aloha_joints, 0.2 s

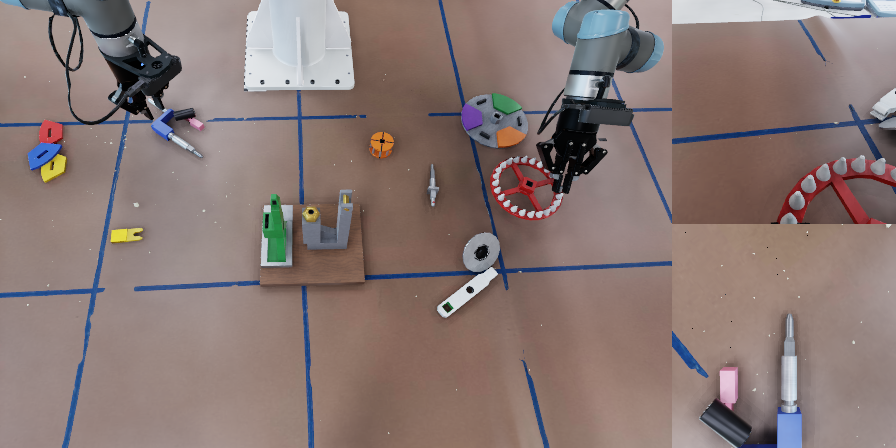R joints 17 -92 127 -83 101 26, 236 -309 84, -1 -2 -100, 78 -63 1, 30. L joints -27 -76 -96 -161 -68 -62, 452 522 62, 70 -11 -70, -15 -99 0, 18. Camera 863 -5 804, -43 7 -90, 7 100 4
[-0.470, -1.320, -1.684, -2.816, -1.184, -1.078, 0.20, 0.304, -1.602, 2.218, -1.446, 1.761, 0.455, 0.34]

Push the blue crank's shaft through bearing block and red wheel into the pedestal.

[-0.470, -1.320, -1.684, -2.816, -1.184, -1.078, 0.00, 0.305, -1.578, 2.168, -1.438, 1.775, 0.450, 0.35]
